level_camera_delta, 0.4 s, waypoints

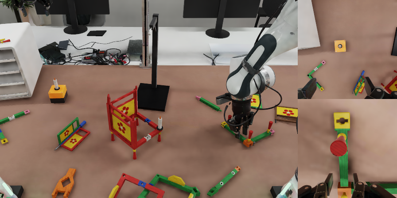R 410 785 821, 14 96 -25, 87 0 50, 38. L -456 351 1057, 3 100 9, 100 -4 1, 84. Camera 817, 0 59 81, 100 -1 0

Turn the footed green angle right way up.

R504514499499500500499
